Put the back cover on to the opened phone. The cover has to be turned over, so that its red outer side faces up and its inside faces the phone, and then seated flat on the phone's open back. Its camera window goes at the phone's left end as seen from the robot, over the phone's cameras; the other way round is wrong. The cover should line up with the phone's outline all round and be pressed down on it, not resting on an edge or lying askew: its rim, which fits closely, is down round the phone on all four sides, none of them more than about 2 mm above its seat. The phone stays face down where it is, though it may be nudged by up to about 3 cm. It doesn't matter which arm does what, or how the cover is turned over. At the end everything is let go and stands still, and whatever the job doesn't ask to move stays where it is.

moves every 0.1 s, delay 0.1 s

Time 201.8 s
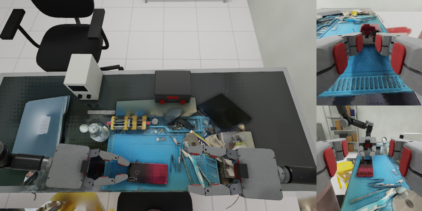C566 R518642260400501507507503600095e625604207 L461674260595530493492503400033e358613217 E500550

hold
hold
L500500500500500500508
hold
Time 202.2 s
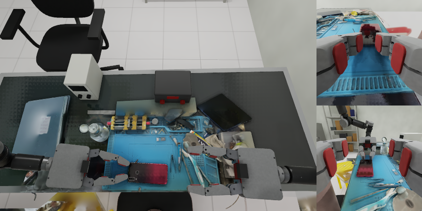C566 R518642260400501507507503600095e625604207 L461674260595530493492503400033e358612217 E500550

hold
L500499500500500500506
L500499500500500500507
hold
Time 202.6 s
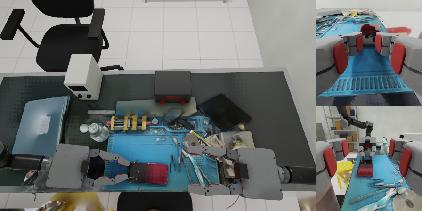C566 R518642260400501507507503600095e625604207 L461674260595530493492503400033e358612217 E500550

hold
L500500500500500500506
L500500500500500500506
hold
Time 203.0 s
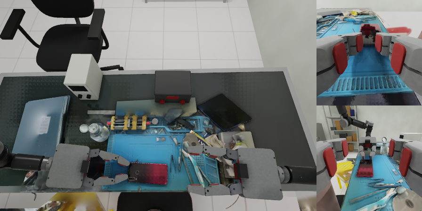C566 R518642260400501507507503600095e625604207 L461674260595530493492503400032e358612217 E500550

hold
L500500500500500500506
L500500500500500500507
hold
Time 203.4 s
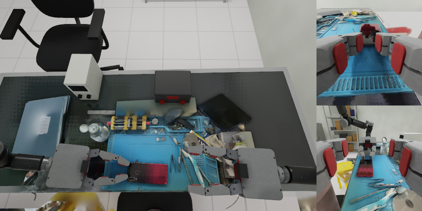C566 R518642260400501507507503600095e625604207 L461674260595530493492503400033e358612217 E500550

hold
L500499500500500500505
L500500500500500500506
hold
